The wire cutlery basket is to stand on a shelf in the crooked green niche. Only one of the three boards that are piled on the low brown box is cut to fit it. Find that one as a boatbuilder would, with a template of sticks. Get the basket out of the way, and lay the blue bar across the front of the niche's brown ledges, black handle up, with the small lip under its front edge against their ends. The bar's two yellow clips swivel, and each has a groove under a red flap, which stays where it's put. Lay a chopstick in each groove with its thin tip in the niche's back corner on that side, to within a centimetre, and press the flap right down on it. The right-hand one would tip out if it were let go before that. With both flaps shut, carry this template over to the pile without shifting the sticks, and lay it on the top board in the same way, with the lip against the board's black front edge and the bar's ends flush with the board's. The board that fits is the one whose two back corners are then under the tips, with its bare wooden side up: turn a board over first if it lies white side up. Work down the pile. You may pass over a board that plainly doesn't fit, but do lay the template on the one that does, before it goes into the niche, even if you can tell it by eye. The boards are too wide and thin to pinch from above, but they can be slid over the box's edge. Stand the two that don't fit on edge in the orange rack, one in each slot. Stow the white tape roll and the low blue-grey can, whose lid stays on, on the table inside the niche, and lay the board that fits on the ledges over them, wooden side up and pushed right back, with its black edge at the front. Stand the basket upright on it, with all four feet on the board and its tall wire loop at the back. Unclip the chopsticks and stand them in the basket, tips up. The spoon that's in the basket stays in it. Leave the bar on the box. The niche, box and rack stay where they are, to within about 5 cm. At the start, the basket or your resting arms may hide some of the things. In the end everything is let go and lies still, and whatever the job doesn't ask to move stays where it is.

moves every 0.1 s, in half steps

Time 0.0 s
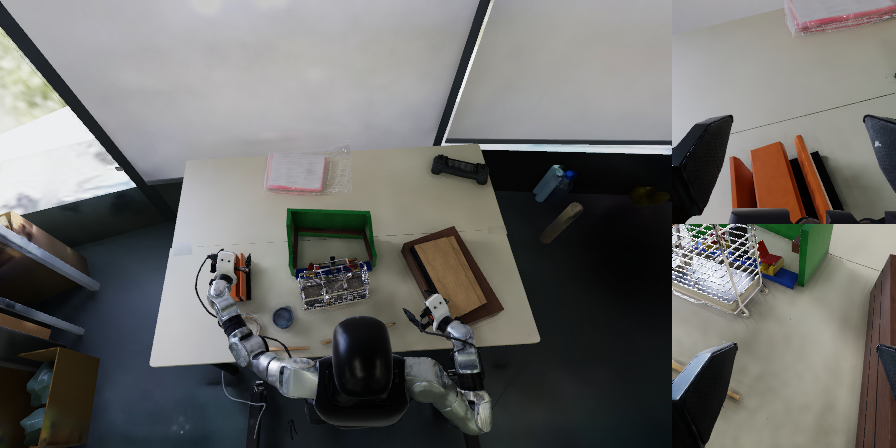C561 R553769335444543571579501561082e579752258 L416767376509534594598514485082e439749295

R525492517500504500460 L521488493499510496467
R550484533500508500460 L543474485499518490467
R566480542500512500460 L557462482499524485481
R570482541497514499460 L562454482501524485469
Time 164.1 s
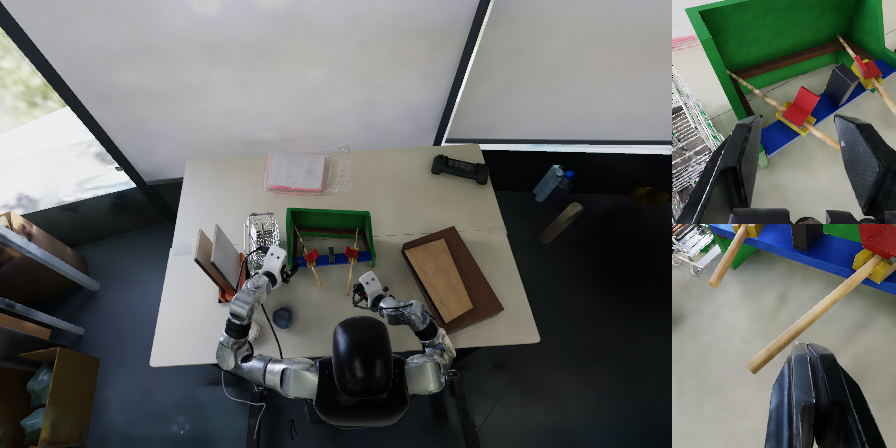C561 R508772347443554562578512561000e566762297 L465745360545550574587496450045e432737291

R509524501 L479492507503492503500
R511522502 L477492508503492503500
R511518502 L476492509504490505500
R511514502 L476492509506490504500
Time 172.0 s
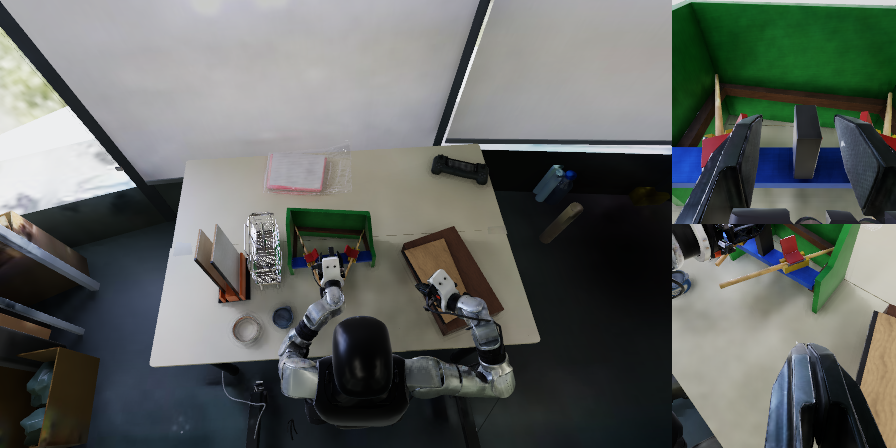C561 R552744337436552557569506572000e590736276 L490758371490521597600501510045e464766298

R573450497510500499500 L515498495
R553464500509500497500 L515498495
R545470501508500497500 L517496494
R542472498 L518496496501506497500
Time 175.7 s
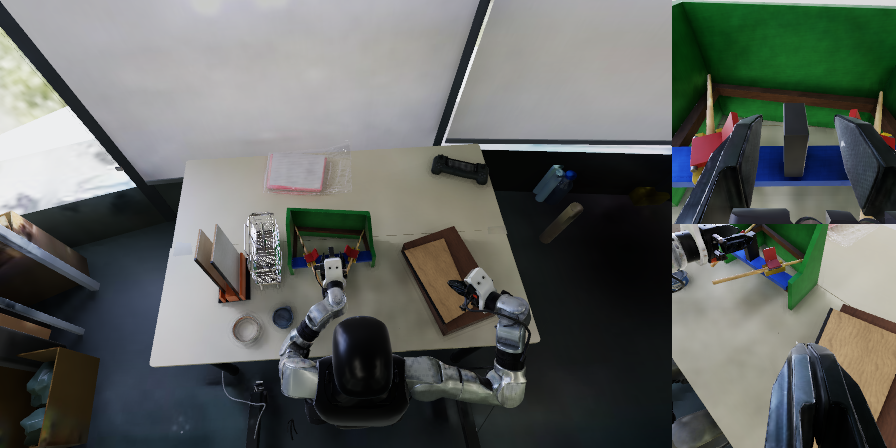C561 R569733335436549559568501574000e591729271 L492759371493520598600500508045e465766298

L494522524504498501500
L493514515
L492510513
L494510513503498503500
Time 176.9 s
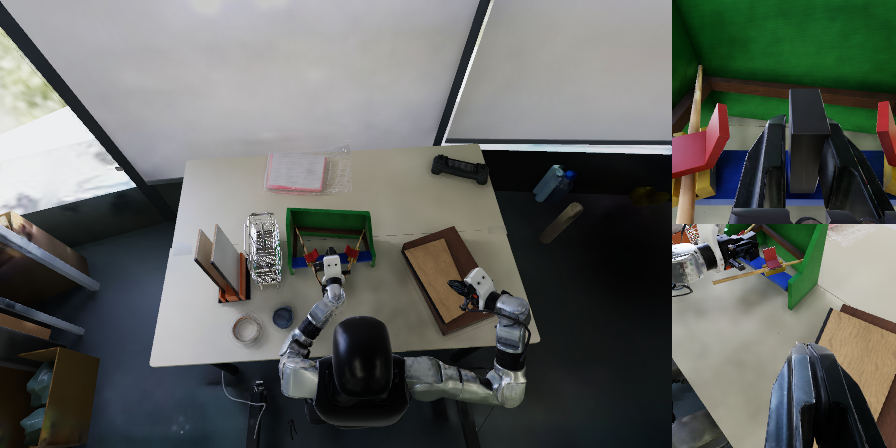C561 R569733335436549559568501574000e591729271 L491766376491518598600500509016e465766298

L499494503503500501484
L499494503503500501484
L499494503503500501484
L499494503
L501494502
L501494502
L499494503
L499494503
L501494502
L501494502
L499494503
L499494503
L501494502
L501494502
L499494503
L499494503
L501482496
L500470489
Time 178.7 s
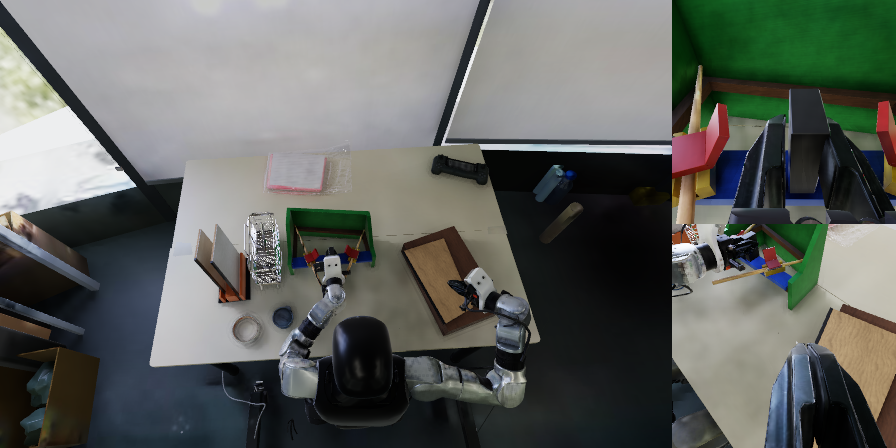C561 R569733335436549559568501574000e591729271 L491766376492518598600501508016e465766297

L504452469508500499490
L505436456516500498490
L507420442525500498490
L511416436527500499490
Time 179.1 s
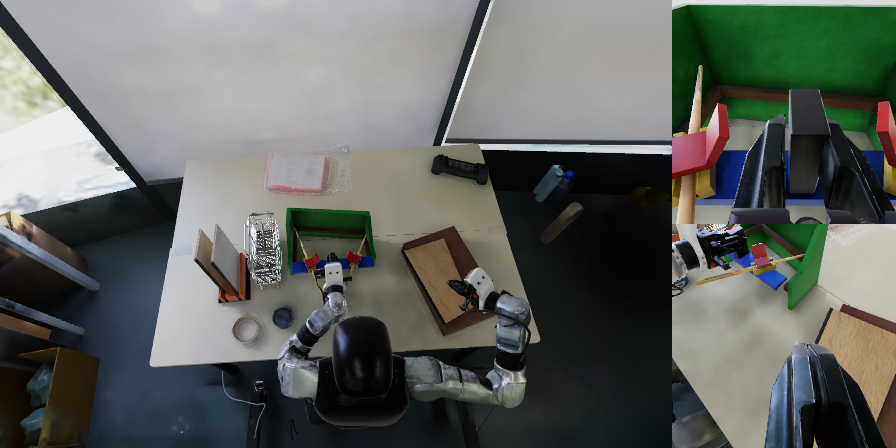C561 R569733335436549559568501574000e591729271 L492758367492513599600501508016e464767295

L508416433530498500490
L507416432530498500490
L523432441523508500490
L538446452517518500490
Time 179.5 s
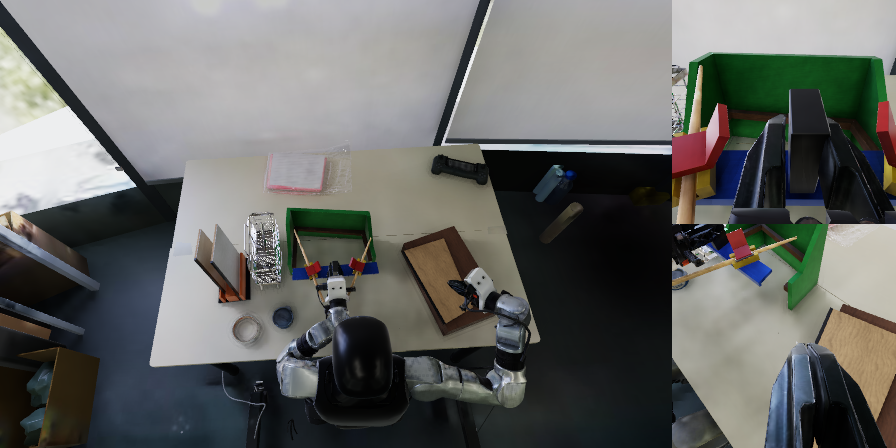C561 R569733335436549559568501574000e591729271 L496748357494501600600501505016e464768293

L561468468507530502490
L575480477501536502490
L555488489500528500490
L557490488498528501490
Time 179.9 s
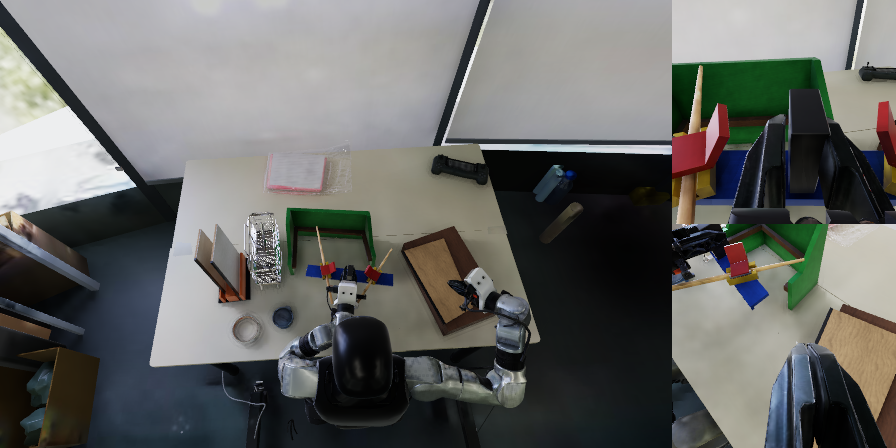C561 R569733335436549559568501574000e591729271 L506746353513502599599503487016e465768295

L564488488498532501490
L554488489499526498490
L555494489497528499490
L564492490496532501490
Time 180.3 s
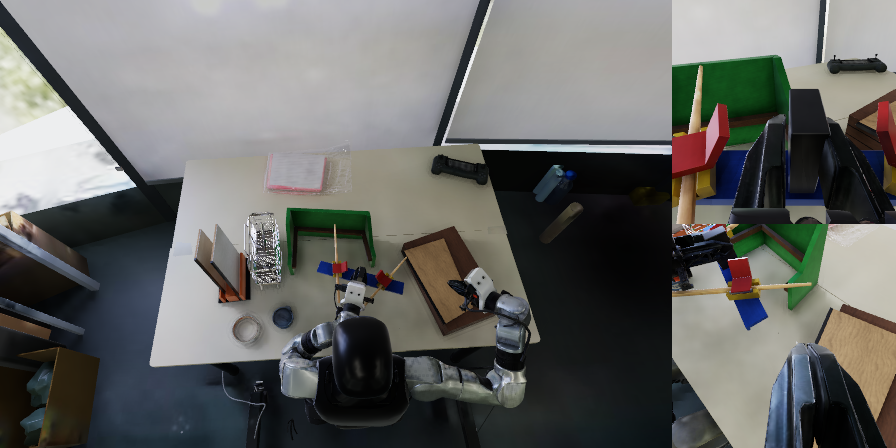C561 R569733335436549559568501574000e591729271 L516746351530505595595504470016e467767298

L556490491497526499490
L556492491497528499490
L563494492496530501490
L583492489496542499490
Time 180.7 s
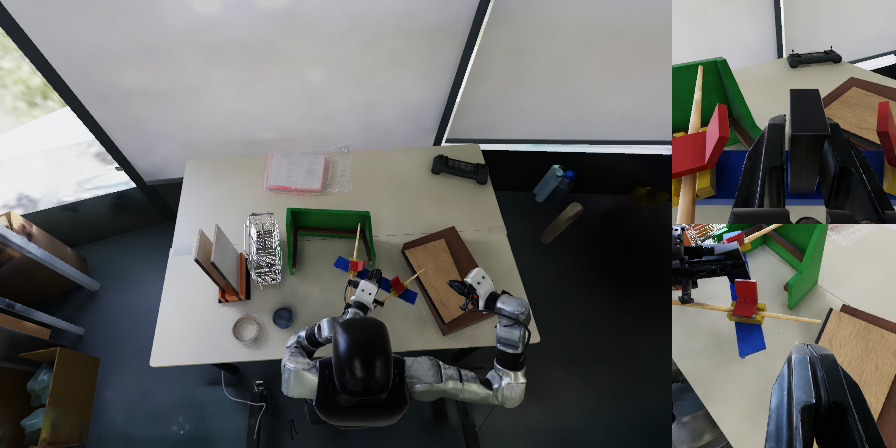C561 R569733335436549559568501574000e591729271 L528746349549509587587505451016e470765302

L586494491494542500490
L583498496494542500490
L584494498493542498490
L584496502493542498490
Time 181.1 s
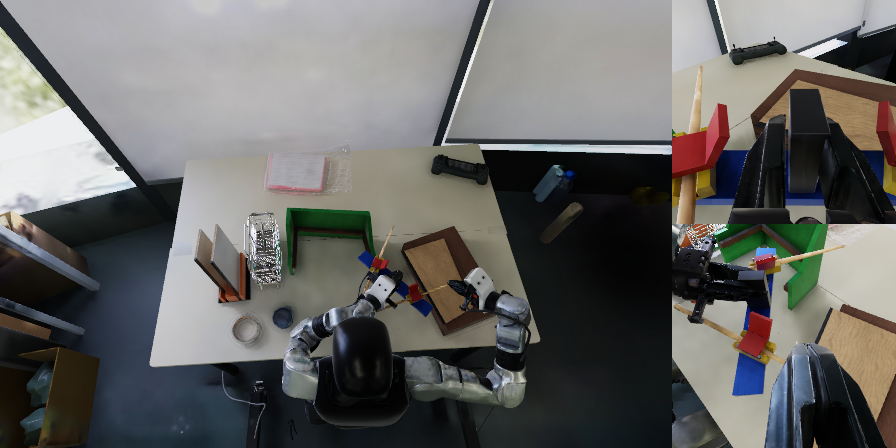C561 R569733335436549559568501574000e591729271 L543748348570516570570505429016e473760308

L582494505492540496490
L583496506492540496490
L580494510492540496490
L553490511496526495490
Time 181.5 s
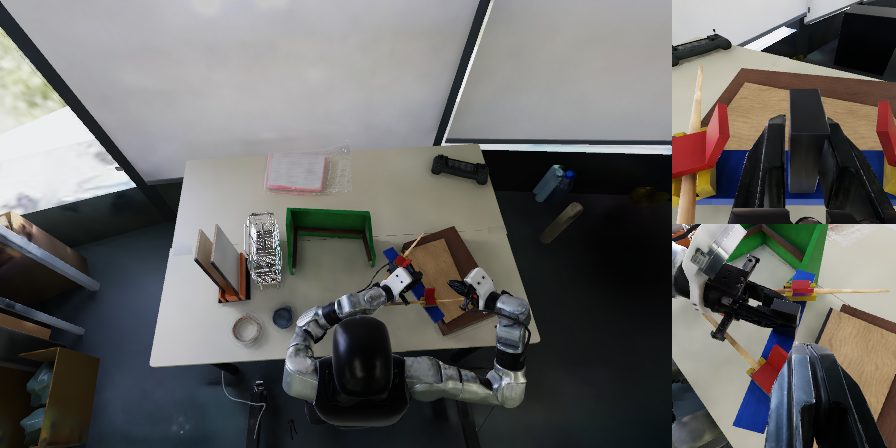C561 R569733335436549559568501574000e591729271 L557751348585522549550501413016e478755313

L543492512500518494490
L541492509500518494490
L545488507502520493490
L529492509504512492490
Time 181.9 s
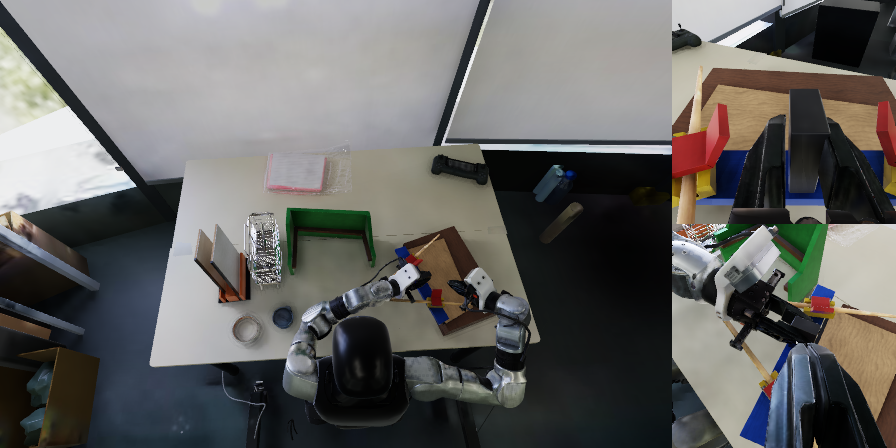C561 R569733335436549559568501574000e591729271 L564755349589524538540498408016e482752315

L515496507504504492490
L508494506504502492490
L510490503505502490490
L510488503505502490490
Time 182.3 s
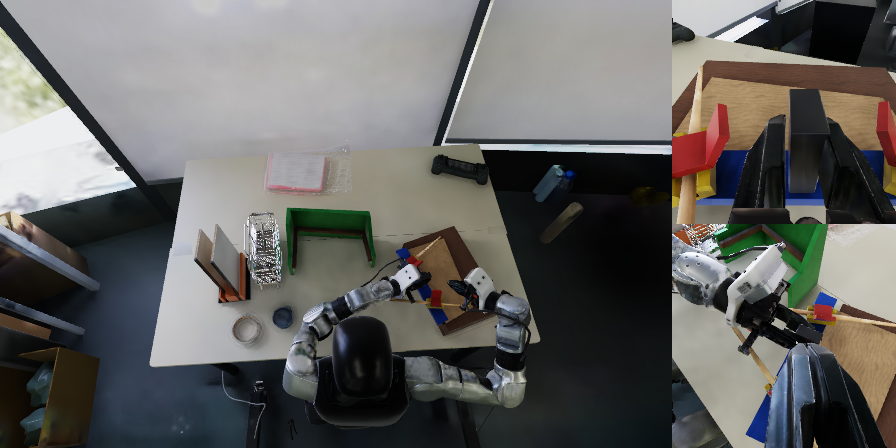C561 R569733335436549559568501574000e591729271 L565759349590525537538498408016e482752314

L510486503505502490490
L511486502506502492490
L511482502506500492490
L509478501503500490490
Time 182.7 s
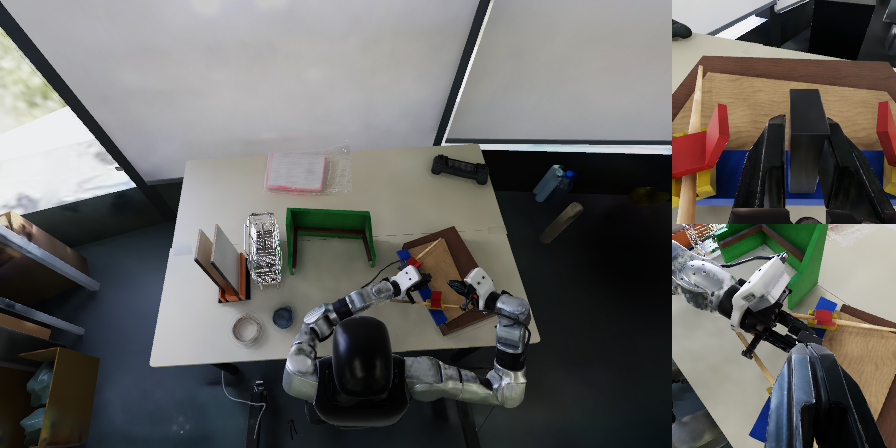C561 R569733335436549559568501574000e591729271 L565762349590525536538498407016e483753314

L507474502503500490490
L507470502505500490490
L507470502505500490490
L507470502505500490490
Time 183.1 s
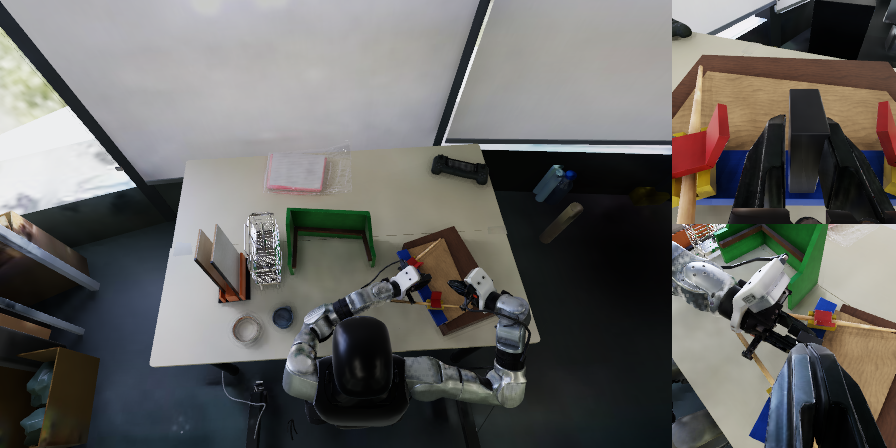C561 R569733335436549559568501574000e591729271 L565762349590525536538498408016e483753314

L507470502505500490490
L507470502505500490490
L507470502506500492490
L507470502504500492490
L507470502504500492490
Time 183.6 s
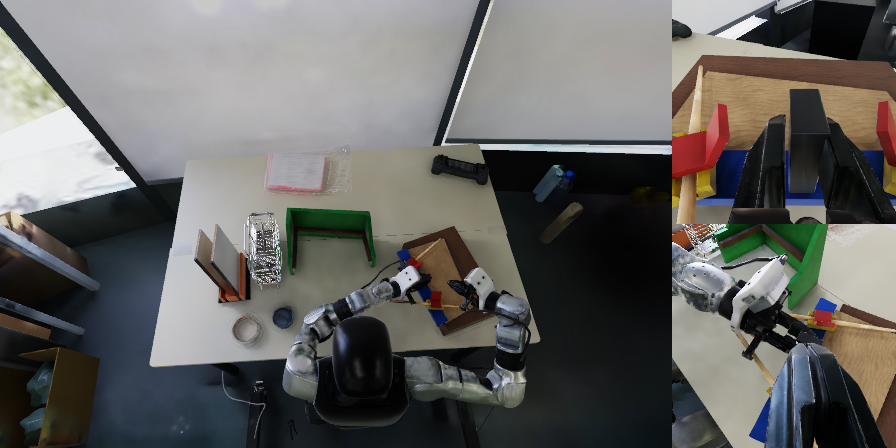C561 R569733335436549559568501574000e591729271 L565762349590525536538498408016e483753313

L507470502503502490490
L507466502505502490490
L508466504505500490490
L506466504505500490490
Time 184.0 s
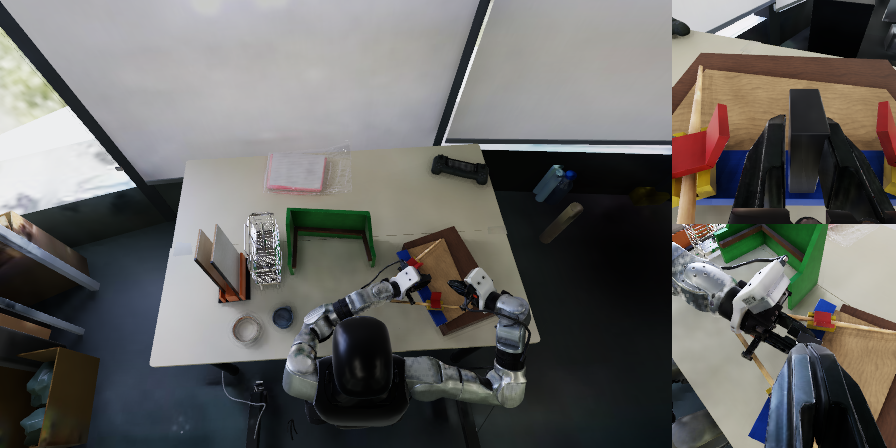C561 R569733335436549559568501574000e591729271 L565762349590525536538498407016e483754313

L506466504505500490490
L511476507509498484490
L513482508514498480490
L513486508514498480490
L515482507512500485490
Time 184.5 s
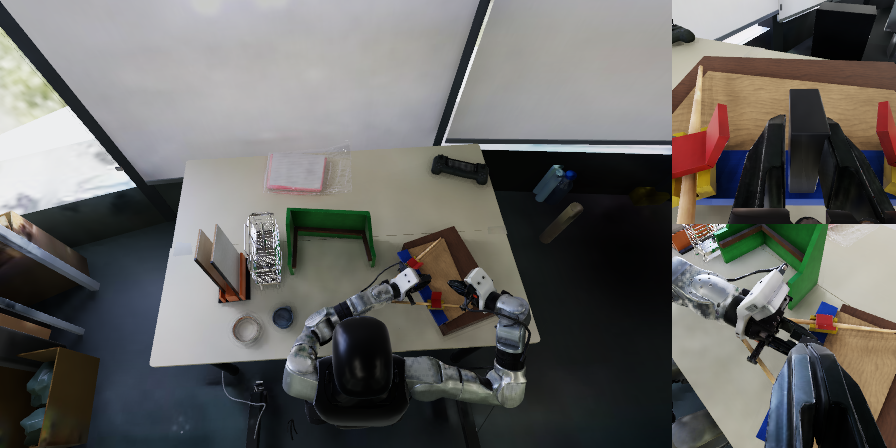C561 R569733335436549559568501574000e591729271 L566765350590520538539499408016e484755312

L520476508510500486490
L519474506509500488490
L520472508507500489490
L522472507506502492490
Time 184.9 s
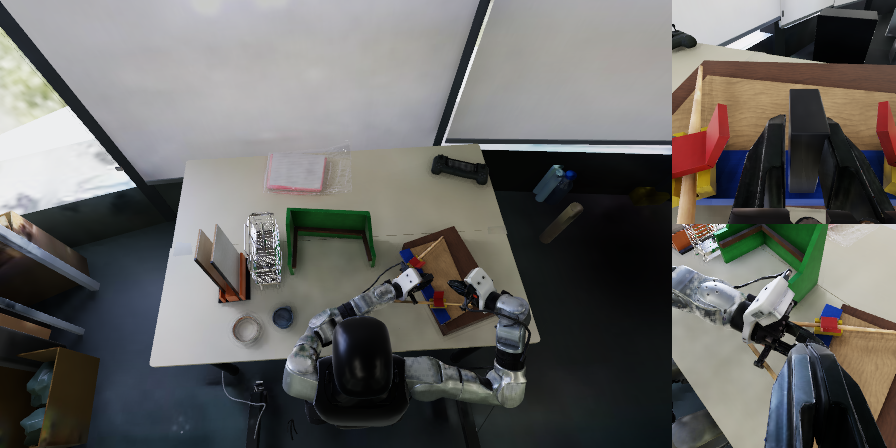C561 R569733335436549559568501574000e591729271 L568765351591517539539500408016e486755311

L518470504506502492490
L512470504506500492490
L507470502506500492490
L507470502506500492490
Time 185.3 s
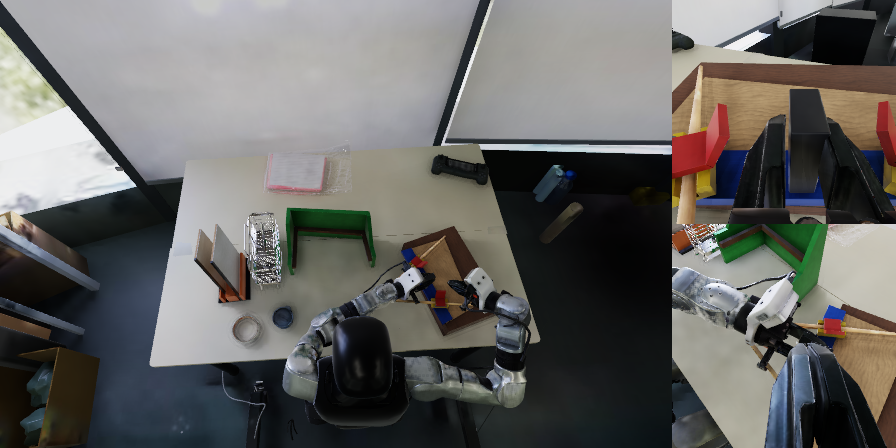C561 R569733335436549559568501574000e591729271 L569765352591517538539500408016e488754311

L507470502506500492490
L507470502506500492490
L507470502506500492490
L507470502506500492490
L507470502506502492490
L506472500504502492490
L506478500502502493490
L504486499
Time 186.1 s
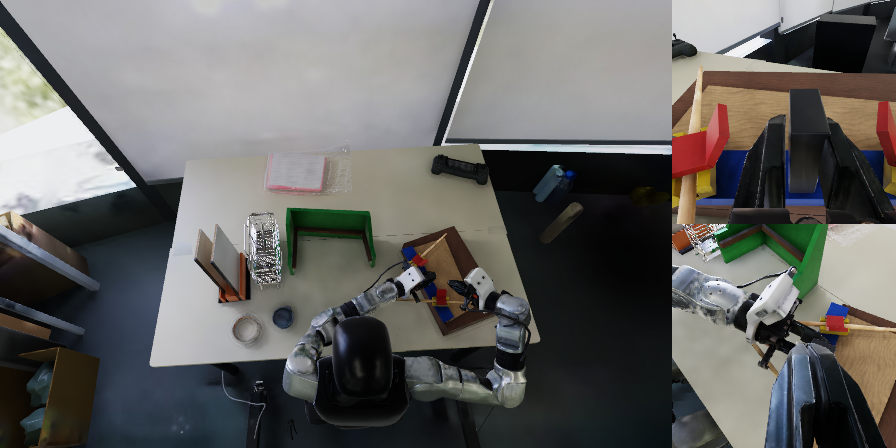C561 R569733335436549559568501574000e591729271 L570763352591515539539501408016e488754311

L504486499
L504488499
L504488499
L504488499
L504488499
L504488499
L502488499
L502492499
L502494499
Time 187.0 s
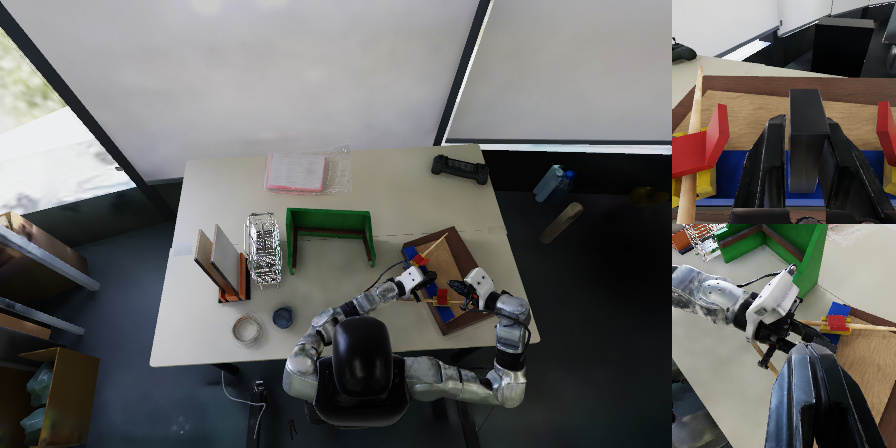C561 R569733335436549559568501574000e591729271 L570762352591514538539501408016e488754311

hold
hold
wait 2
L497506497499498503490
L494512496496498508490
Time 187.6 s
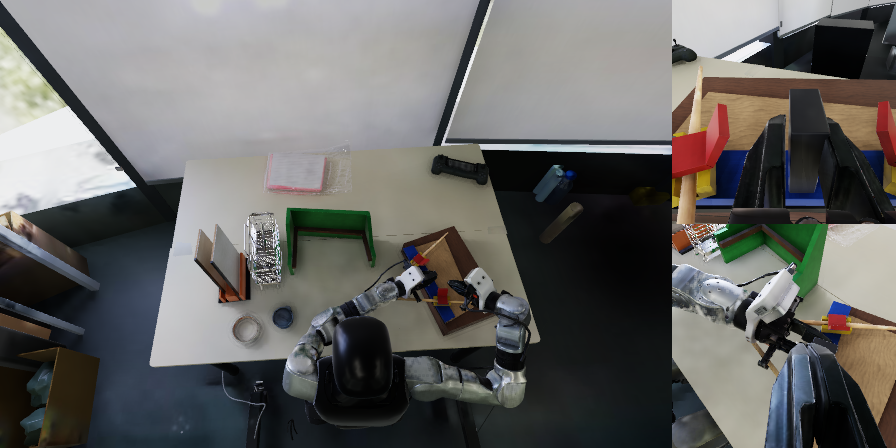C561 R569733335436549559568501574000e591729271 L570762352591513539539501408016e488754311

L493516492497498510490
L495524493496498508490
L497522497
L502520499
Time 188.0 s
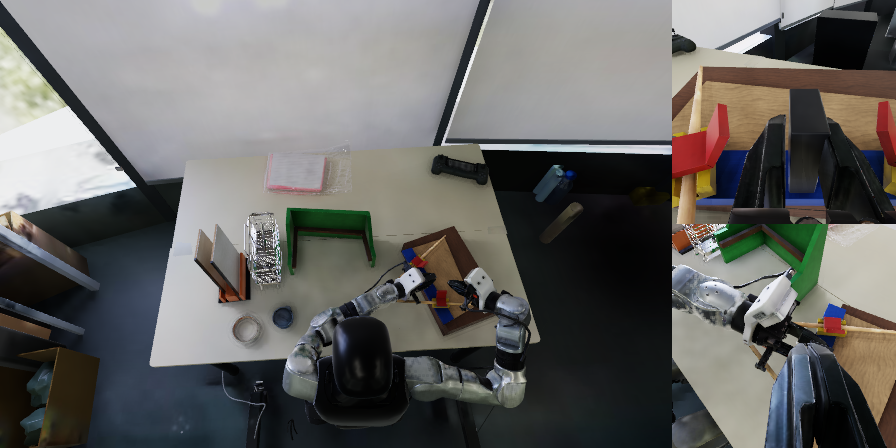C561 R569733335436549559568501574000e591729271 L570764351590517539540500408016e487754311

L505516502
L504510501
L500510500
L498506501
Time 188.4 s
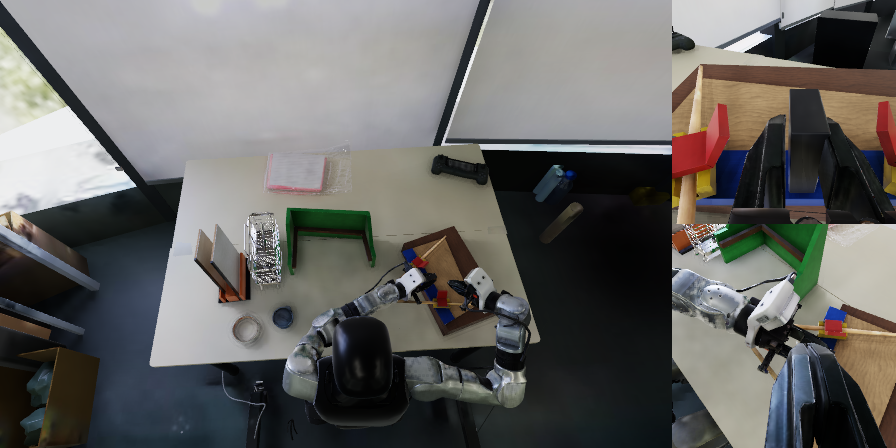C561 R569733335436549559568501574000e591729271 L570765351590517539540500408016e488754311

L500506500
L500506500
L500506500
L499504498
L499504498
L499504498
L499504498
L499504498
L499504498
L499504498
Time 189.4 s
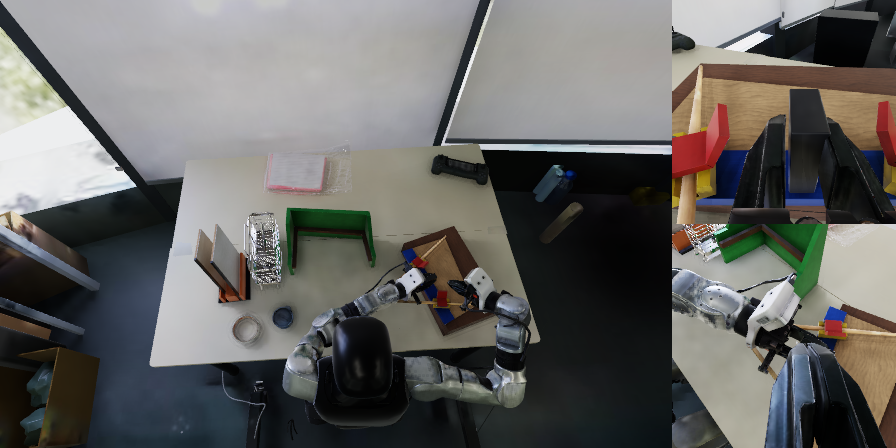C561 R569733335436549559568501574000e591729271 L570765351590517539540500408016e488754311

hold
hold
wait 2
L498502501499500503530
L498502501499500503530
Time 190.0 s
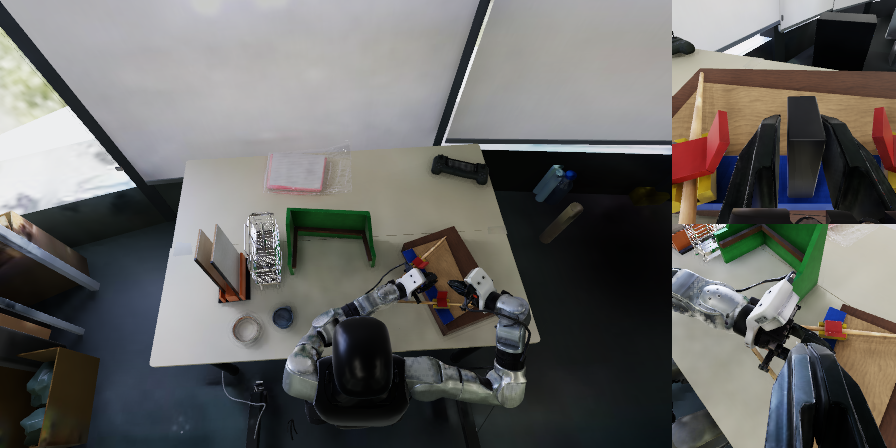C561 R569733335436549559568501574000e591729271 L571764351591515539539501408031e488754311

L498508501497500503523
L495520504496498506505
L495520504496498506500
L493520505496498506500
L495520504496498506500
L495520504496498506500
L493520505496498506500
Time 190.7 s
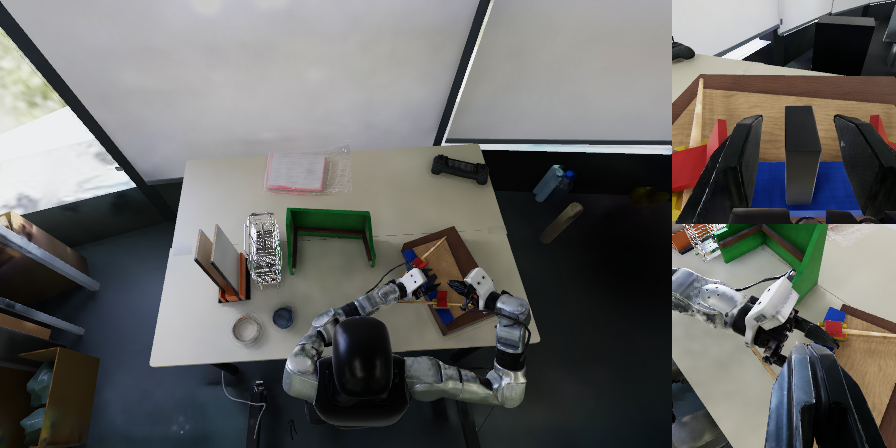C561 R569733335436549559568501574000e591730271 L571763351591514539539501408045e488754311

L493520505496498506500
L493520505496498506500
R496522512500510500522 L468508494496498506500
R492542526502522499522 L443496484496498506500
R489542523500520500514 L448494478496500506500
R488544521497518499523 L451492469495502504500
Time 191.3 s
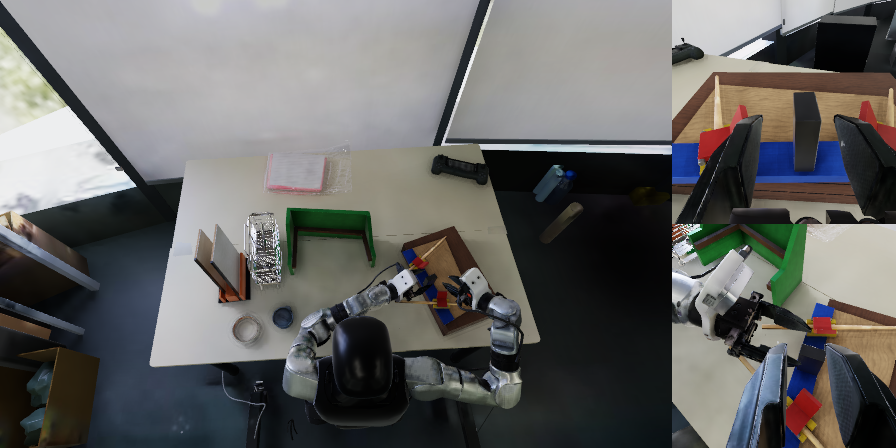C561 R569738339443549566576499565026e591734271 L563760349591514539539503408045e479757311

R489548523497522499522 L439498471493500505500
R488546521498520501511 L434500475493498505500
R486546520496520501516 L436502470493500505500
R488546521498520501515 L430510472493498505500
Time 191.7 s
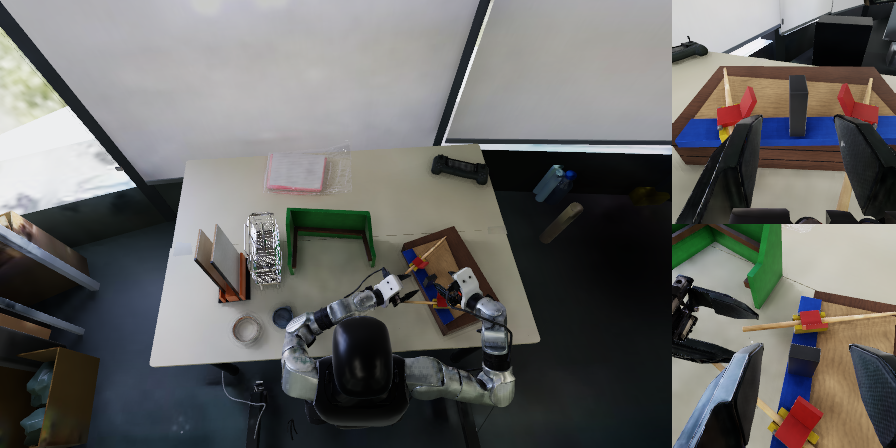C561 R568746343453549574584499554053e589739272 L552758344591515539540502408045e469759309

R487548522498520501508 L422514473493496505500
R490534514497512499500 L448512480495498504500
R490534514497512499500 L446516485494492506507
R490538519498516501500 L435524489491486510507
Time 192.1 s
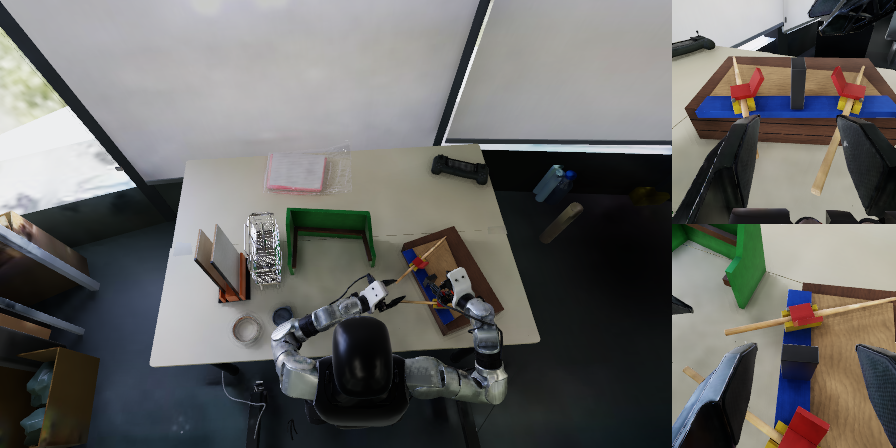C561 R568752347462550578590499544058e587745274 L541758340589516542542501409049e459760304

R487544522498520501500 L417530487487482511500
R488532513497512499500 L443522490490488508500
R491518503 L444524492488486508507
R491506499 L432530495487482511507
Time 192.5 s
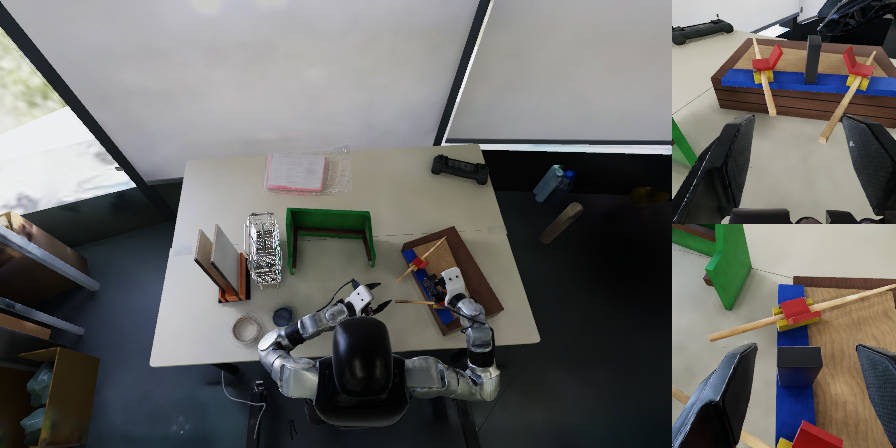C561 R567757349468550580593499537058e585749275 L530760338585520548550499413056e451760298

R491502499 L414536492484476514500
R493502498 L440526494489484510500
R493500498 L440526494489484510508
R491500499 L430532493487480511508
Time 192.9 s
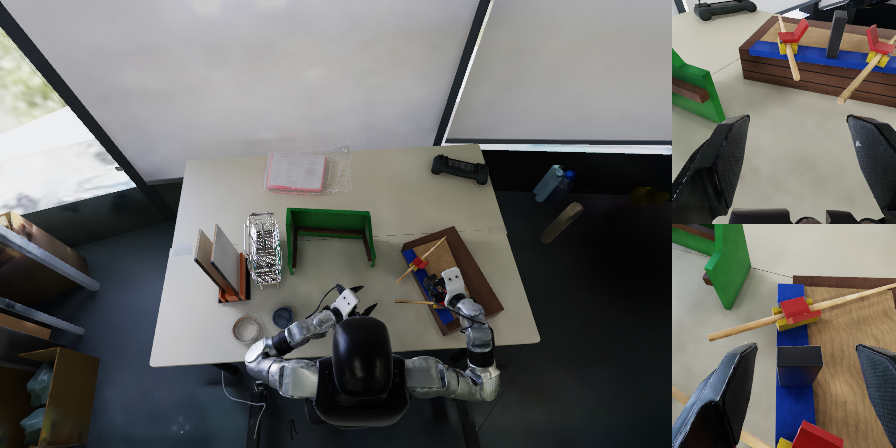C561 R567757349469551580593499537058e585749275 L519763337578526556559497419063e444757291

R494500500 L414536490485476512500
R491500499 L440524494490484508500
R492500501 L439522496491484510507
R492500501 L430528493487482511507
